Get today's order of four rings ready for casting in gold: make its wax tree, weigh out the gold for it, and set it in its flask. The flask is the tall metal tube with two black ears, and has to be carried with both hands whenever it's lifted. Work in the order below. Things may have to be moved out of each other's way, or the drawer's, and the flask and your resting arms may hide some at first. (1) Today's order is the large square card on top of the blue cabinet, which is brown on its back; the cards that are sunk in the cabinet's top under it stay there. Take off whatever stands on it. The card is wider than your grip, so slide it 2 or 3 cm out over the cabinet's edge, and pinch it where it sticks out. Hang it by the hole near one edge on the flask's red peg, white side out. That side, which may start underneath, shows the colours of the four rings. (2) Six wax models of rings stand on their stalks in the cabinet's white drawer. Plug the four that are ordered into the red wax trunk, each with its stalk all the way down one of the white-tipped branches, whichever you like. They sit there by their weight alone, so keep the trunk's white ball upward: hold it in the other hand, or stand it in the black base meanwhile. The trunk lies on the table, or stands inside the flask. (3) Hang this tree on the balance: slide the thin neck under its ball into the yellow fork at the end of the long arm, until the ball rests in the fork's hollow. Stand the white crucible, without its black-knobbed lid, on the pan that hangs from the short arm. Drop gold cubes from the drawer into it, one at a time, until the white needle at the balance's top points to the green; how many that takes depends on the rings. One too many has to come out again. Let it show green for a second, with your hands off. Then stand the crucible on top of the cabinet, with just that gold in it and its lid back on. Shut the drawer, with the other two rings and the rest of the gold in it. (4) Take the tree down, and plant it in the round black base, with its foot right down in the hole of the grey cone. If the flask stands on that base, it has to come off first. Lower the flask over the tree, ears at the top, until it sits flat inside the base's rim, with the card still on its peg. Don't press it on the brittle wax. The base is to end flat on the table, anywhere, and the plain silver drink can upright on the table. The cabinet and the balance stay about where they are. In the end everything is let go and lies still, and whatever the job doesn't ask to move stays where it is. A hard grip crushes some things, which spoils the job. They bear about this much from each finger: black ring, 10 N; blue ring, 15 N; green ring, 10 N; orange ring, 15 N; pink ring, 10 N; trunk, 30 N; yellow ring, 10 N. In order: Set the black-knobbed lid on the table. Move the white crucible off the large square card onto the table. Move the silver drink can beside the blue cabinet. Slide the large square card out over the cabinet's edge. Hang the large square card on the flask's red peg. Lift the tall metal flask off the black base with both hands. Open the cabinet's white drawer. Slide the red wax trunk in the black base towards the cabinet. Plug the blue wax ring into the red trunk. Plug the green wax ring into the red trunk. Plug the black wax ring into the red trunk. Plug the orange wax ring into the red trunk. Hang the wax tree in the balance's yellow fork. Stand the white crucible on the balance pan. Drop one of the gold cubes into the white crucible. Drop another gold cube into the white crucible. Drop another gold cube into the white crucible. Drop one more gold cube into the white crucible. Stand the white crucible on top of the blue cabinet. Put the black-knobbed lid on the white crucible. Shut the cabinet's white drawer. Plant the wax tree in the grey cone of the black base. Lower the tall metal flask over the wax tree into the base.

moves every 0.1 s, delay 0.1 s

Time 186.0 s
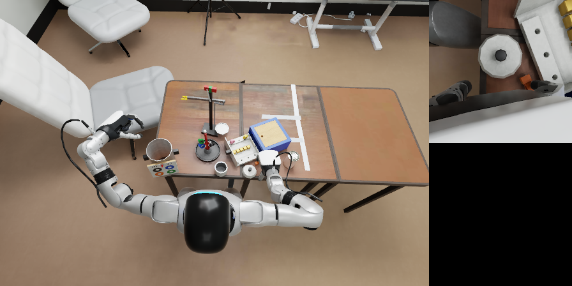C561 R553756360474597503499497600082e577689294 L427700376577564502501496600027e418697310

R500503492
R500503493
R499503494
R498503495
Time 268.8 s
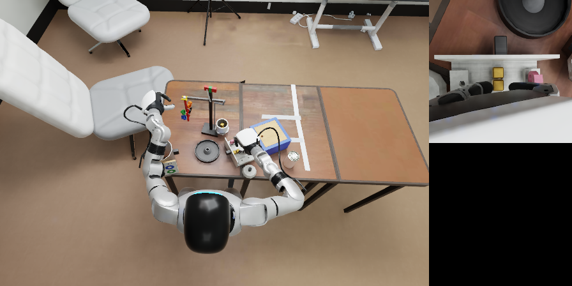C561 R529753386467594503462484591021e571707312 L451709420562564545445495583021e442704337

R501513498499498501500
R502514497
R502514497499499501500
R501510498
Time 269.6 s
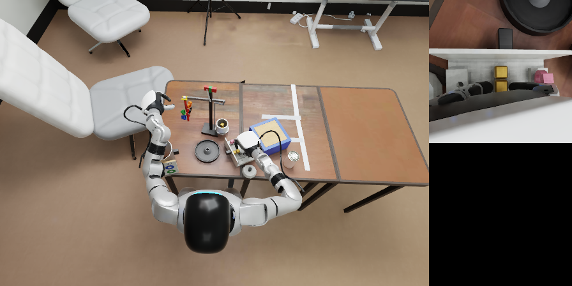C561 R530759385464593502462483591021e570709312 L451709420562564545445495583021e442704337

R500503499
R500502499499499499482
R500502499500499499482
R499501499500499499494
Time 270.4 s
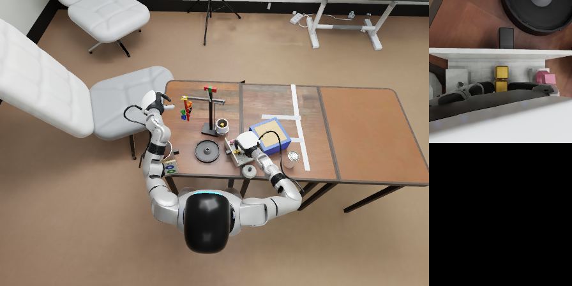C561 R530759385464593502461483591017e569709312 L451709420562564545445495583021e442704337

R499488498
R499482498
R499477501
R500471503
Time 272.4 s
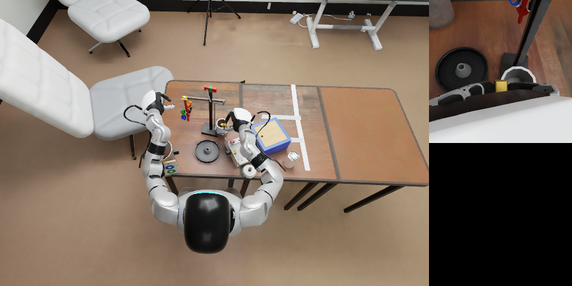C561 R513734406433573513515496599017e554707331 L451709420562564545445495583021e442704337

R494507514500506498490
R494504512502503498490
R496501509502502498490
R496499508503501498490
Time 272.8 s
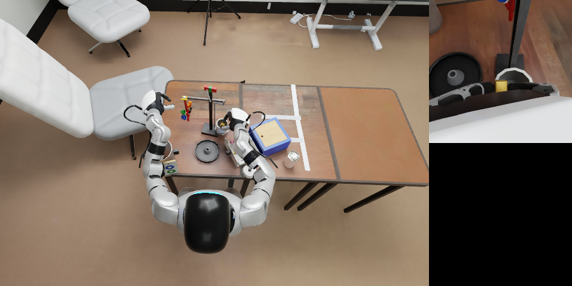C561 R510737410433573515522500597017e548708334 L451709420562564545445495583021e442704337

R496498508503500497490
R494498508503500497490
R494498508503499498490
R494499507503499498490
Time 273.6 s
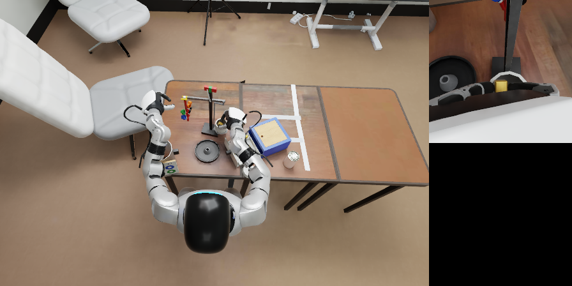C561 R507740412433573516523500597017e544708336 L451709420562564545445495583021e442704337

R500495503503500497490
R499495503503499498490
R499495503503499498490
R499495502
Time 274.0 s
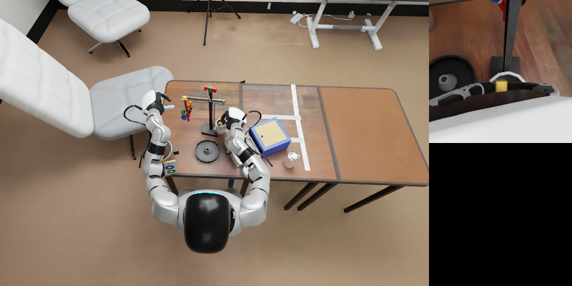C561 R508739413434573517523499597017e544708336 L451709420562564545445495583021e442704337

R500497502
R499498501
hold
hold
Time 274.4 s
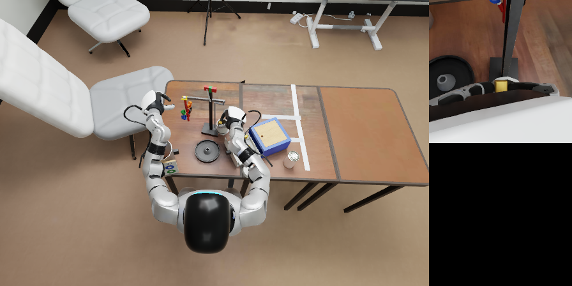C561 R507738413435574518523497597017e544708336 L451709420562564545445495583021e442704337

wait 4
R502500500
R504500500
R503500500500500500516
R501501499499500500516
R501501499499500501512
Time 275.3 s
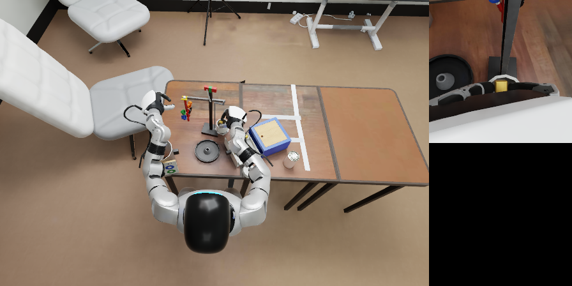C561 R508738414435574518523496597018e544708336 L451709420562564545445495583021e442704337

R501501499499500501505
hold
R501502499
R501502499
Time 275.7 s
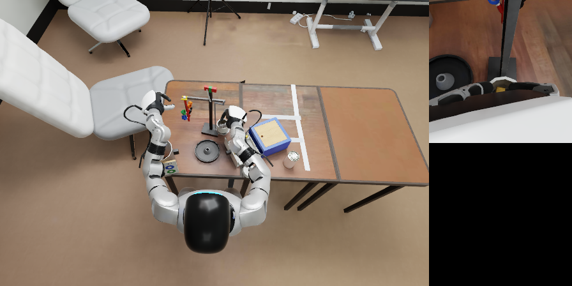C561 R508738414435574518523496597020e544707336 L451709420562564545445495583021e442704337

R506497497
R511492494
R516491492
R514493490
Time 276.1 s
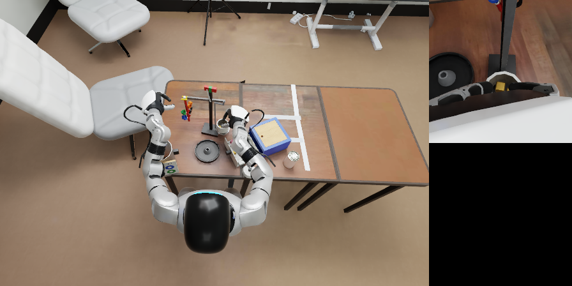C561 R511736413435574518523497597020e547707335 L451709420562564545445495583021e442704337

R509495490
R505495493
R505496495
R506498495
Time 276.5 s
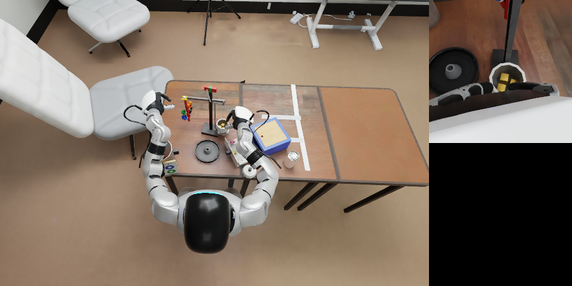C561 R515734410435574518523497597020e551707333 L451709420562564545445495583022e442704337

R506498495
R506498495
R507497496
R506497497
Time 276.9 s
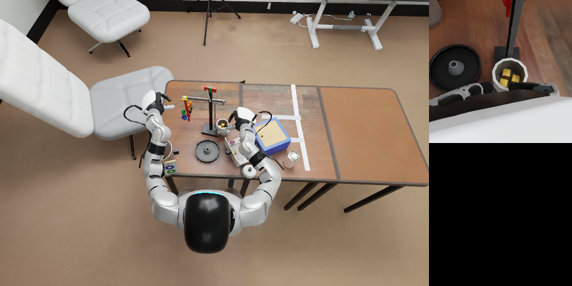C561 R518734408435574517523497597020e553707332 L451709420562564545445495583022e442704337

R503499498
hold
hold
hold
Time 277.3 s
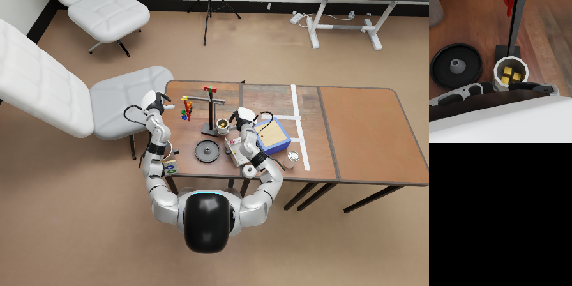C561 R518733408435574517522497597020e555707331 L451709420562564545445495583022e442704337

hold
hold
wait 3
R503498496503496498500
R507496492505492497500
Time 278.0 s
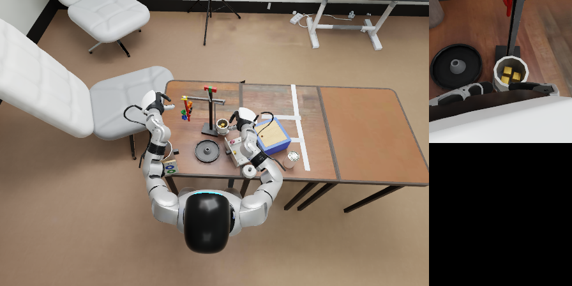C561 R519733407435574517523497597020e555707330 L451709420562564545445495583022e442704337

R512497488507488496500
R508496485509484496500
R506500481508482495500
R506498482508482495500
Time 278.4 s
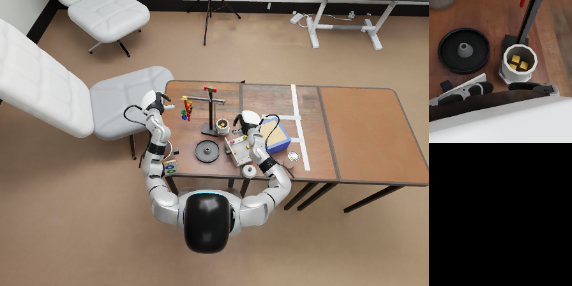C561 R524734403437576514512491599020e562707325 L451709420562564545445495583022e442704337

R503500479507480494500
R507504478507480493500
R508508478506481492500
R510512479506484492500
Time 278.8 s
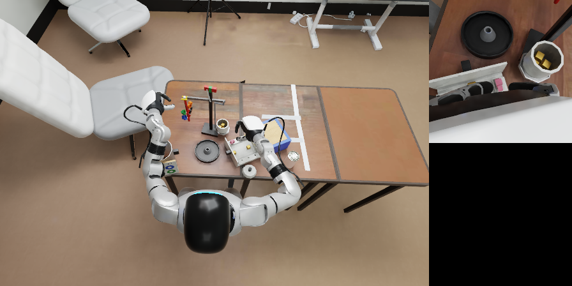C561 R527737394443582504485485598021e569705316 L451709420562564545445495583022e442704337

R508514481506486493500
R503517481505487494500
R502517487504491496500
R500516490503494498500
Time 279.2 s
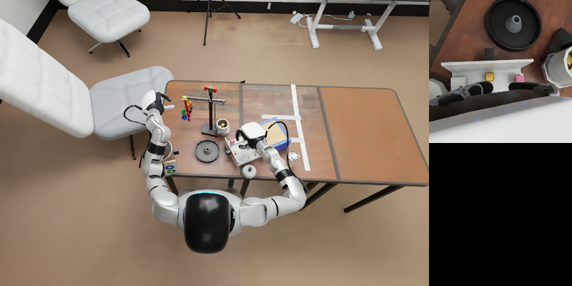C561 R529743387451587500467482592021e572704312 L451709420562564545445495583022e442704337

R499510495
R497510497
R496510499
R496511499
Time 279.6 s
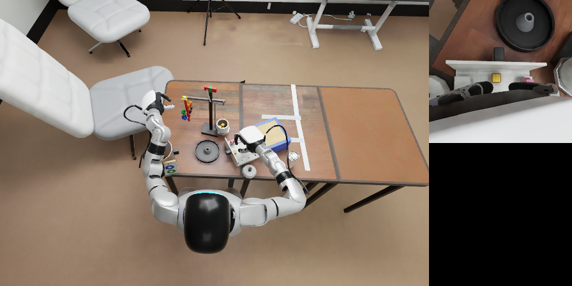C561 R528747384453588499461480590021e572706311 L451709420562564545445495583022e442704337

R499508500
R500506500
R499507500
R498508500
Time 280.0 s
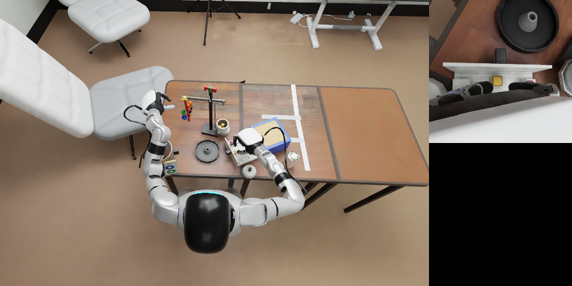C561 R527750384453588499461480590021e571707311 L451709420562564545445495583022e442704337

R498508500
R499508500
R500505500
R500503500
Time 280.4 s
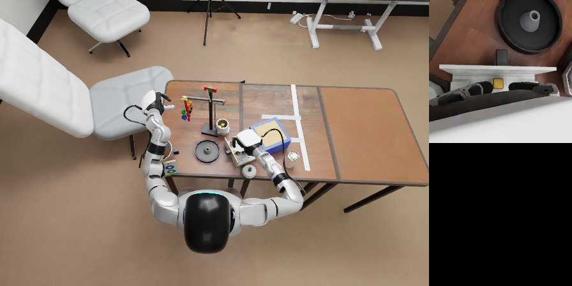C561 R526752384453588499461480590021e570708311 L451709420562564545445495583022e442704337

R501501500
hold
hold
hold
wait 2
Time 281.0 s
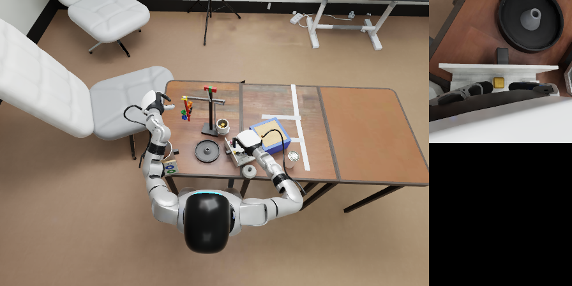C561 R527753384453588499462480590021e570709311 L451709420562564545445495583022e442704337

hold
hold
R499504500
R498508500
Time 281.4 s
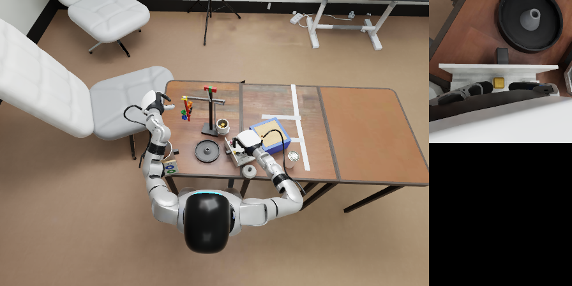C561 R527753384452588499463480591021e570709311 L451709420562564545445495583022e442704337

R498511499
R499513498
R499514497499499499500
R499513498
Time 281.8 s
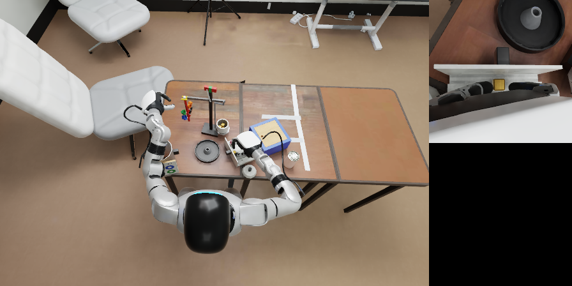C561 R526756384451587499463480591021e569710311 L451709420562564545445495583022e442704337

R499510498
R499505498
R499504498
R499505498
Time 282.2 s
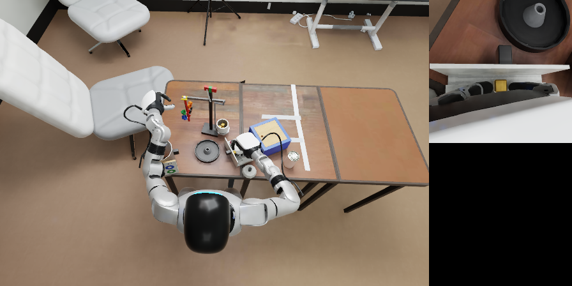C561 R526758383451587499463480591021e569711311 L451709420562564545445495583022e442704337

R499504499
R500504499
R500503498500499499482
R499502499500499500482
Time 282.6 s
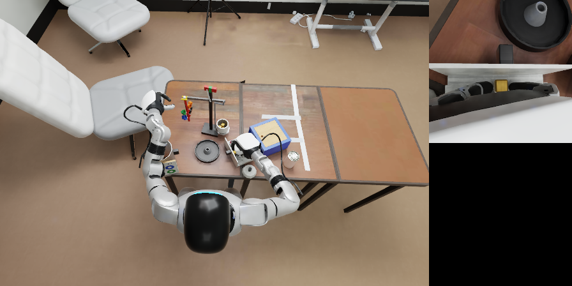C561 R526759383451587499463480591019e568712311 L451709420562564545445495583022e442704337

R499501499500499499493
R499501499500499499495
R500501499500499499495
R500501499500499499495
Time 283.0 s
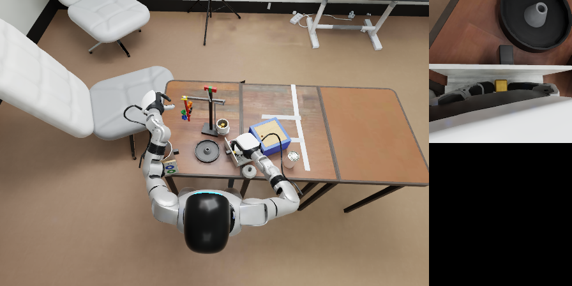C561 R525759383450587499463480591017e568712311 L451709420562564545445495583022e442704337

R501495499
R502489500
R502483500
R501477503
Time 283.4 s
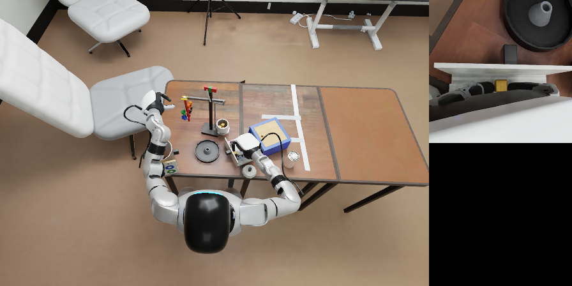C561 R526759382453588497461482590017e569710311 L451709420562564545445495583022e442704337

R502470505
R504466506
R504469509503501500490
R501474509504500498490
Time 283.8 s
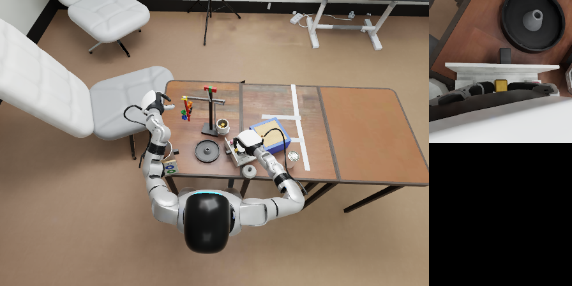C561 R527752383453588497461482590017e571707310 L451709420562564545445495583022e442704337

R501478511505501497490
R502480512506501496490
R501480515505504496490
R501478518505506497490
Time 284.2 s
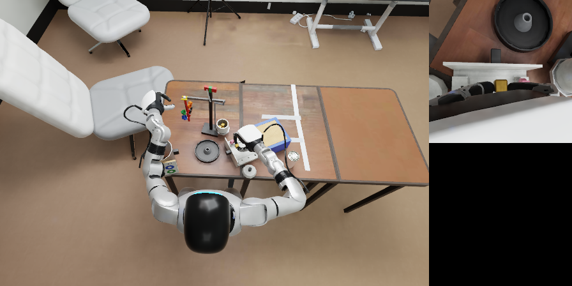C561 R528745386457590501461480590017e572705312 L451709420562564545445495583022e442704337

R498478520503509501490
R496480520500510504490
R493481521498513507490
R492481521496514509490
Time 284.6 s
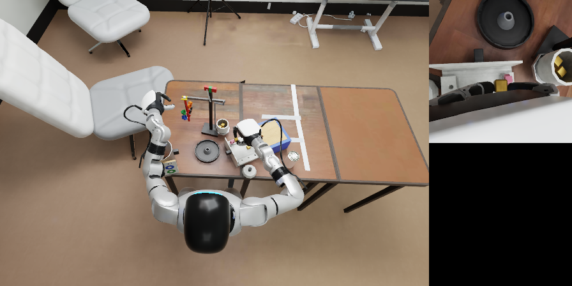C561 R526739392457590506469479593017e570705315 L451709420562564545445495583022e442704337

R490483522494517510490
R493483524493519510490
R489487523492519511490
R492491524492520509490
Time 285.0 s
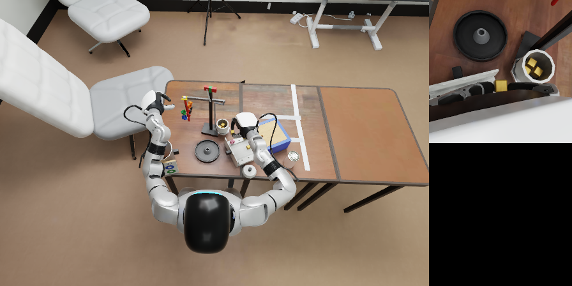C561 R522735398449586508486483598017e565706321 L451709420562564545445495583022e442704337

R493497522493520507490
R495501520493519505490
R497505517495516502490
R497504516497514500490
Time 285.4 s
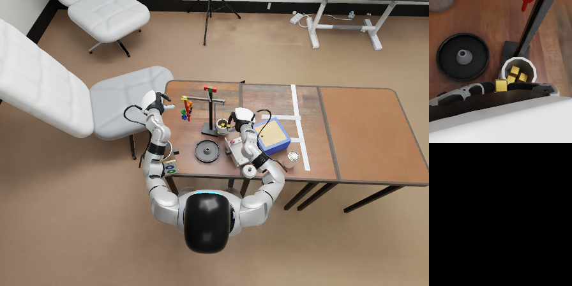C561 R517733406441580512512494599017e555707331 L451709420562564545445495583022e442704337

R495505514499509499490
R494505513501506498490
R495503512502503498490
R497499510503502497490
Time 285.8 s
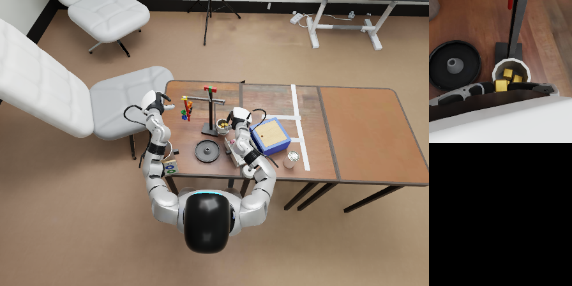C561 R514737409441579514522499598017e548707334 L451709420562564545445495583022e442704337

R497498509503501497490
R496497509504500497490
R494498508503499498490
R495497509504500498490
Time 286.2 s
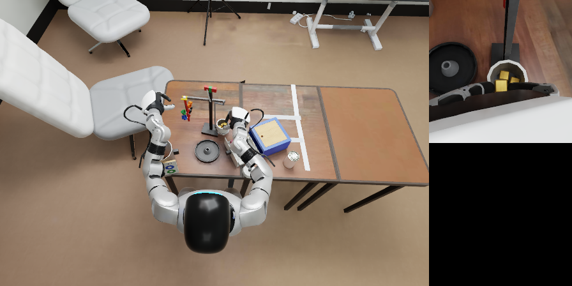C561 R513739411441579515524499597017e545707336 L451709420562564545445495583022e442704337

R493498508503500498490
R493497507503499498490
R497495506503499497490
R499494505504499497490
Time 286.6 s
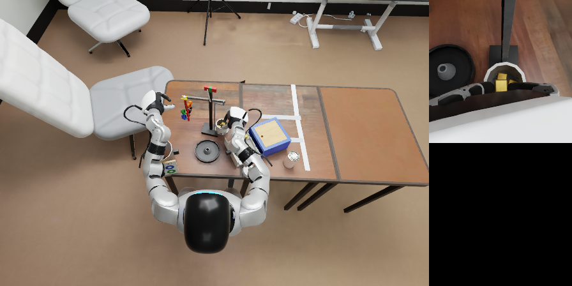C561 R511740413441579515524499597017e543708336 L451709420562564545445495583022e442704337

R499493504503499498490
R498493503503499498490
R498494503503499498490
R499496503503499498490
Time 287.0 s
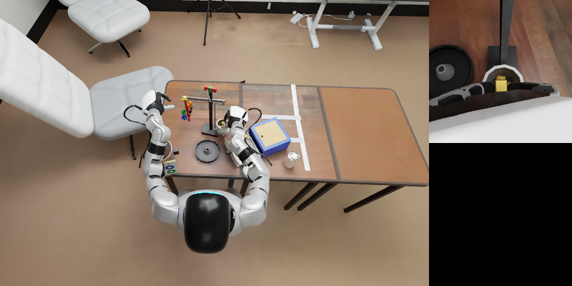C561 R511739413442580516524498597017e543707336 L451709420562564545445495583022e442704337

R499496502
R499497501
hold
hold
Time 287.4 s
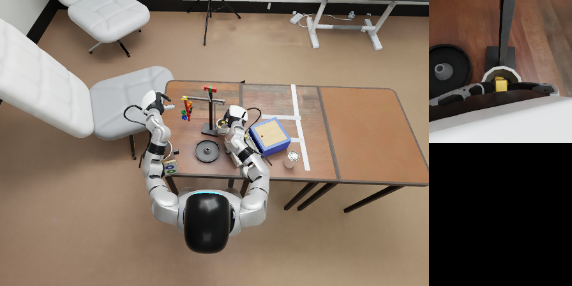C561 R511739414443580517523496597017e543707336 L451709420562564545445495583022e442704337

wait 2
R501500500500501500516
R501500500500501500516
R505495498500501500511
R509491495499500500505
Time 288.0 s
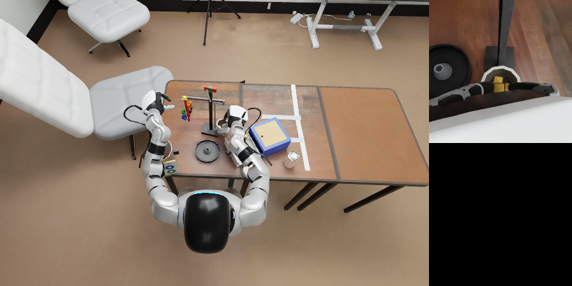C561 R512738414443580518524495597019e543707336 L451709420562564545445495583022e442704337

R513491491
R512494490
R506497488
R504500491
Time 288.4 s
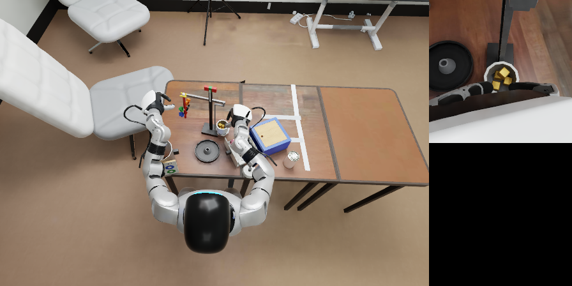C561 R516734412444580519524494597020e548706335 L451709420562564545445495583022e442704337

R504501492
R506501493
R508501493
R508501493
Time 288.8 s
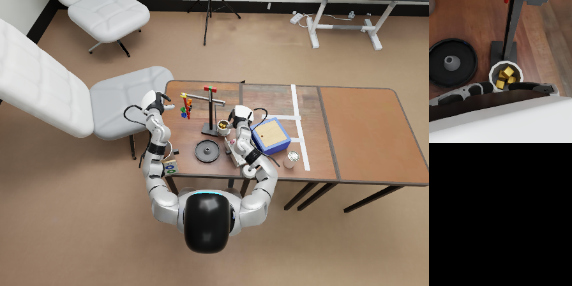C561 R517733410444581518523494597020e550706334 L451709420562564545445495583022e442704337

R507501493
R506502495
R504502497
R502503498
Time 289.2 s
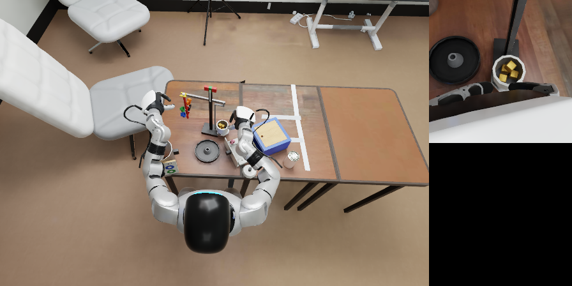C561 R519733408444581518523494597020e552706333 L451709420562564545445495583022e442704337

R503503498
R503503498
R502503498
R502502499
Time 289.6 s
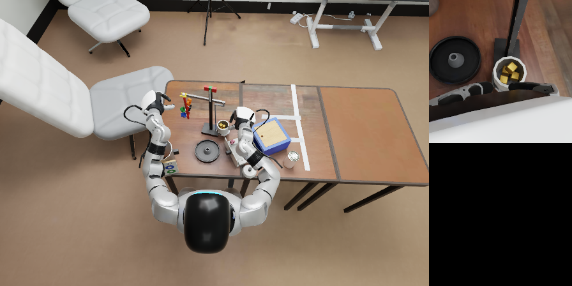C561 R519733407443580517523495597020e552706333 L451709420562564545445495583022e442704337

R502501500
hold
hold
hold
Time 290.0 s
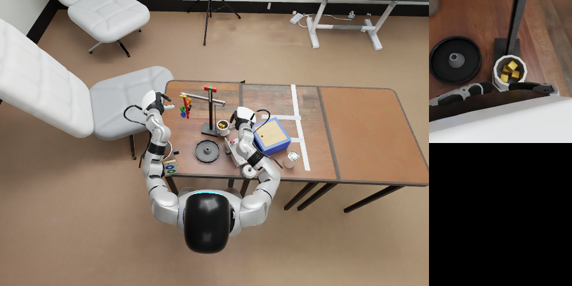C561 R519733407443580517524496597020e552706333 L451709420562564545445495583022e442704337

hold
hold
hold
hold
hold
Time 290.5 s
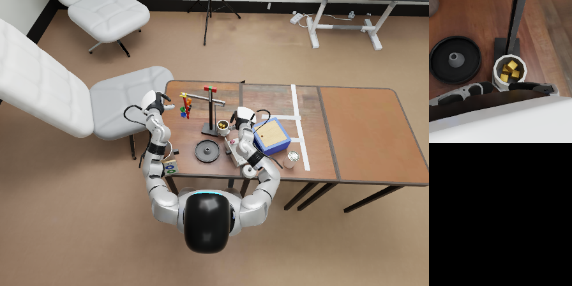C561 R519733407443580517524496597020e552706333 L451709420562564545445495583022e442704337

hold
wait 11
R499503502500498500540
R498505504500496500540
R497506506499494499537
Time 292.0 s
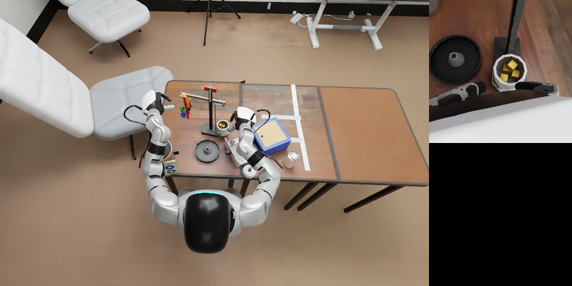C561 R519734408443580516522496597046e552706333 L451709420562564545445495583022e442704337

R496505506500494499521
R495505506500494499511
R492504506500493499505
R491505506499492499505
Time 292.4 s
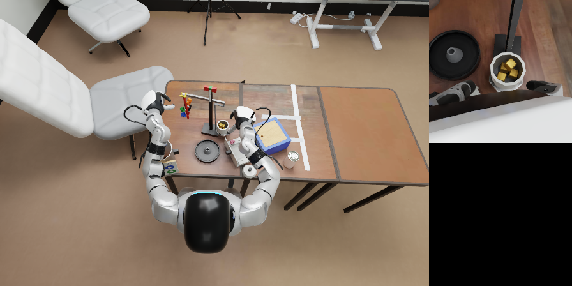C561 R519736410443581512516497599071e552706333 L451709420562564545445495583022e442704337

R492504506500492499505
R492505506500493500500
R491505505500493500500
R489506505500493500500
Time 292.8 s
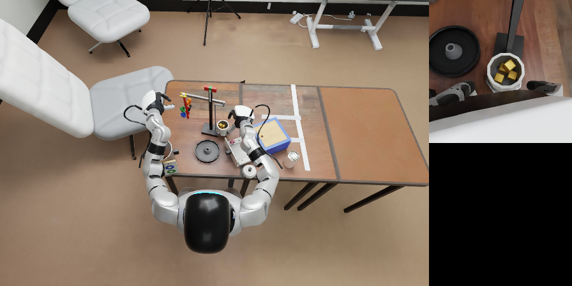C561 R518739412444582507509498600072e551705334 L451709420562564545445495583022e442704337

R489508505500495500500
R487510504500496500500
R489510504
R489510503
